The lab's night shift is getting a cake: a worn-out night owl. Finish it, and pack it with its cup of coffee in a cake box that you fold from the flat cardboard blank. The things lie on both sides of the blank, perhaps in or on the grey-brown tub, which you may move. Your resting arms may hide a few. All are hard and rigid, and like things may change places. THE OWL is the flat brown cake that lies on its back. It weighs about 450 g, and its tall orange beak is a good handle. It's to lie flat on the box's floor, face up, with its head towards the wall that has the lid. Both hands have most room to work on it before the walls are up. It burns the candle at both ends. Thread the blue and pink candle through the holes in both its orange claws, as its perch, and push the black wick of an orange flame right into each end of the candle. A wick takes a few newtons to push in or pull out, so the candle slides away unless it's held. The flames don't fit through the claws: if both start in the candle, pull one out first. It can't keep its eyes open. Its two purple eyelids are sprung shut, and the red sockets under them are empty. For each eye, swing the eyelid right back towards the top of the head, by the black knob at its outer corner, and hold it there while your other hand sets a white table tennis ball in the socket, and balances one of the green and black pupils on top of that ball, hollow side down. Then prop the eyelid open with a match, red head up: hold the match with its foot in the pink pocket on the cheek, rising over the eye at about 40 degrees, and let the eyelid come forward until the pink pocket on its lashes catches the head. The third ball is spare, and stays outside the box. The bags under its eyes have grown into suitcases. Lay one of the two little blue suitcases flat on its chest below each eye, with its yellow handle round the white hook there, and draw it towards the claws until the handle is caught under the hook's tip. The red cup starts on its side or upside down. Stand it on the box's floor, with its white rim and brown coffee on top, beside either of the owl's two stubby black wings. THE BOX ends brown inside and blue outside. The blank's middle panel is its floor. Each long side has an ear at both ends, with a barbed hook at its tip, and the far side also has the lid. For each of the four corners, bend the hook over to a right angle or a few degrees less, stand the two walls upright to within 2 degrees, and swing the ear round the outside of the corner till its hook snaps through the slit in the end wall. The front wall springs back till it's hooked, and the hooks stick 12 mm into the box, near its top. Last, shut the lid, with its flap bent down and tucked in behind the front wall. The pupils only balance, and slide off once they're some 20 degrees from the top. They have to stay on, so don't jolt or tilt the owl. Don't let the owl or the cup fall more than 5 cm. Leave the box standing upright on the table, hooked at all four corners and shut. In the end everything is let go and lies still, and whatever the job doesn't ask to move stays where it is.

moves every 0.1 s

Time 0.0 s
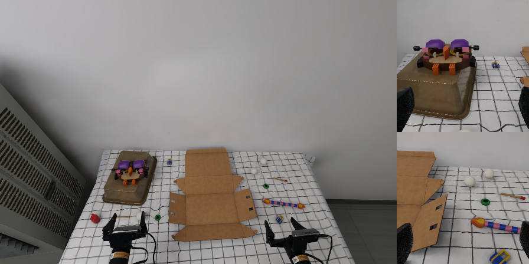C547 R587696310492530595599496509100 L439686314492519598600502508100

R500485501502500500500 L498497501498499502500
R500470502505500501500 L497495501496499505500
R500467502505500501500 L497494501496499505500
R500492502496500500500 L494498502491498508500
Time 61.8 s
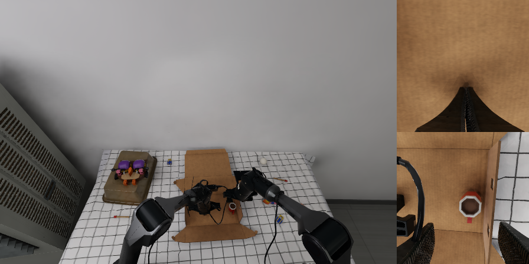C547 R547706335486599509599513510059 L515733331509600502600491504000

R473497499494491520500 L495523495
R473495503495492521500 L495523495
R474495509497494522500 L495523495
R475494515498495522500 L495523496
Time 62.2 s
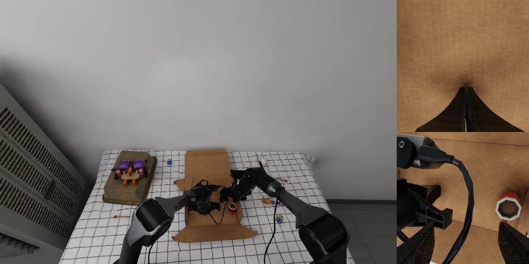C547 R538705335464593499592536516059 L515733331509600502600491504000

R479495524500498523500 L495523496
R483495530502500523500 L495524495
R489497538504503523500 L495523495
R494499544505505522500 L495523496
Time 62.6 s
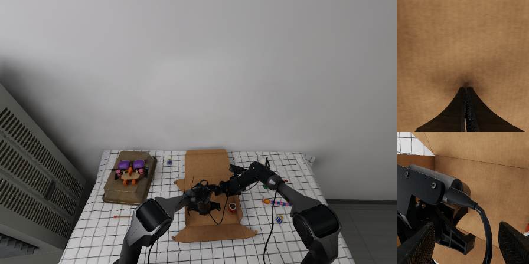C547 R532704343441581499580558516059 L515733331509600502600491504000

R502501548506507520500 L495523495
R508503549506508518500 L495523495
R510503543506508513500 L495523495
R515506541506509511500 L495523495
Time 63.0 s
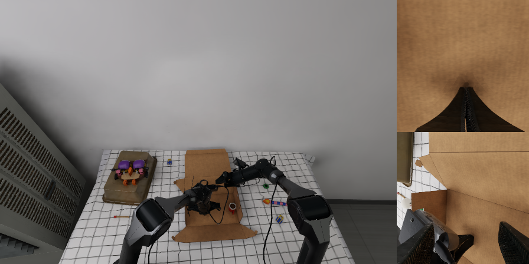C547 R534706357427568508569572513059 L515733331509600502599491504000

R517506540507510510500 L495523495
R520506540507510510500 L495523495
R524508540507511509500 L495523495
R526509539507511508500 L495524495
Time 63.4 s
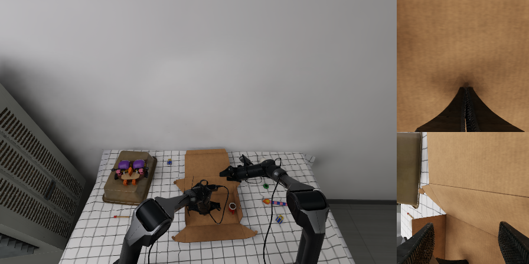C547 R540710369422559519562578509059 L515733331509600502599491504000

R527509536506511507500 L495523495
R520505527505508504500 L495523495
R518504522504507503500 L495524495
R517504518504506502500 L495524495
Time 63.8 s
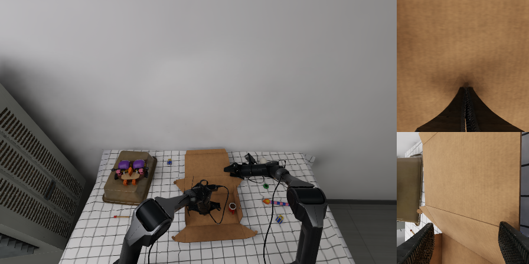C547 R545712376421554528558581507059 L515733331509600502599491504000

R518504517504506502500 L495523495
R517504515504505502500 L495523495
R515503513503504501500 L495524495
R512502512503504501500 L495524495
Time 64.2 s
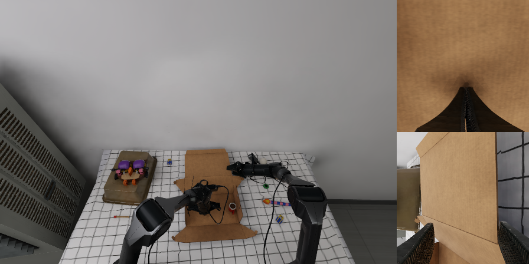C547 R549714380421552532556582506059 L515733331509600502599491504000

R511501510503504501500 L495523495
R511501510503503501500 L495523495
R511501510503503500500 L495523495
R511501509502503500500 L495523495
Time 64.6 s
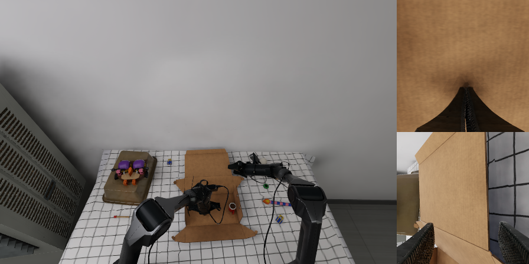C547 R551715382421550535555583506059 L515733331509600502599491504000

R508500506502503500500 L495523495
R507499505 L495523495
R506499504 L495524495
R506499502 L495524495
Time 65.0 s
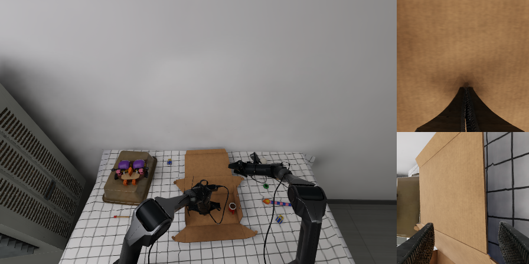C547 R552715383421550536555583505059 L515733331509600502599491504000

R506500502 L495523495
R506500502 L495523495
R506500502 L495523495
R506500502 L495523495
R505500502 L495523495
R504500501 L495523495
R502500500 L495523495
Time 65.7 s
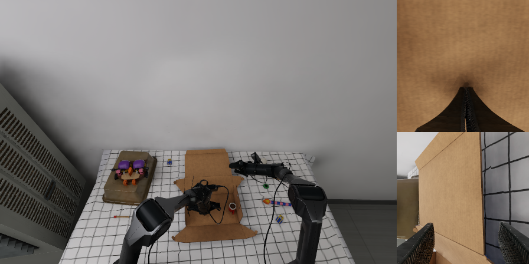C547 R553715384422550537555583506059 L515733331509600502599491504000

L495523495
L495524495
L495523495
L495523495
L495523495
L495523495
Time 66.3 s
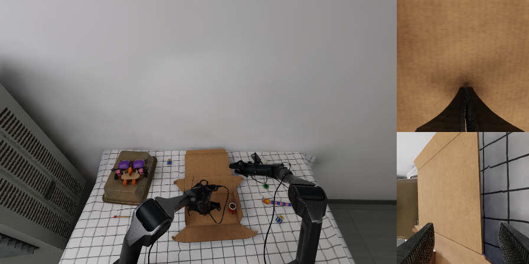C547 R553715383422550537556583505059 L515733331509600502599491504000

L495523495
L495523495
L495524495
L495523495
L495523495
L495524495
L495523495
L495523495
R491504503 L495523495
R482508507500499500500 L495523495
R475511510 L495523495
R471514510 L495524495
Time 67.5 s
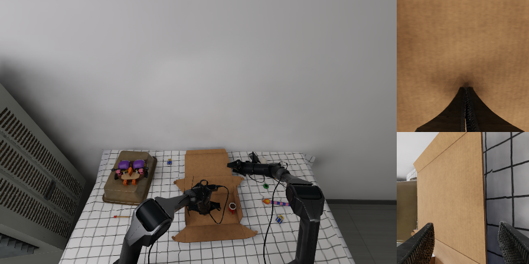C547 R550717386422550538556583506059 L515733331509600502599491504000

R473511508502497499500 L495523495
R475507506503496497500 L495523495
R480497498507494494500 L495523495
R484490491510492492500 L495523495
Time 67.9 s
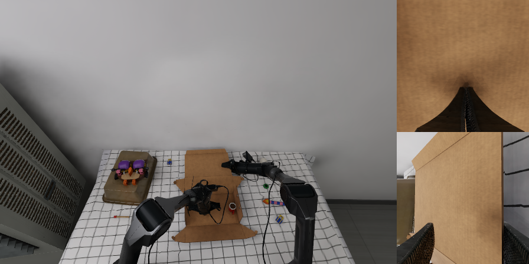C547 R543718387423551538559580511059 L515733331509600502599491504000

R488486484513489489500 L495524495
R489483479514487488500 L495523495
R489481476514486489500 L495523495
R488482473514485490500 L495523495
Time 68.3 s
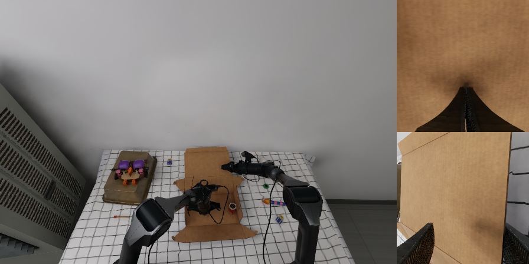C547 R544714383427557539568569527060 L515733331509600502599491504000

R488483471513485491500 L495523495
R488485469512485491500 L495524495
R488487467510485491500 L495524495
R488489466510484491500 L495523495
